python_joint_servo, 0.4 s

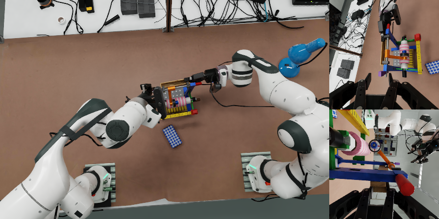R joints 21 32 -1 -110 101 98 124, 527 -65 249, -12 99 1, -6 -2 100, 33. L joints -45 -17 0 -133 18 148 26, 427 110 399, 49 -30 -82, -87 -14 -47, 48. Camera 237 72 1203, 14 -1 -99, -7 -100 0
right.servo_j([0.368, 0.562, -0.014, -1.916, 1.759, 1.704, 2.161])
right.gripper.move(0.033)
left.servo_j([-0.792, -0.290, 0.006, -2.316, 0.317, 2.576, 0.455])
left.gripper.move(0.048)

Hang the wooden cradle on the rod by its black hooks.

right.servo_j([0.363, 0.562, -0.009, -1.916, 1.757, 1.707, 2.162])
right.gripper.move(0.046)
left.gripper.move(0.088)
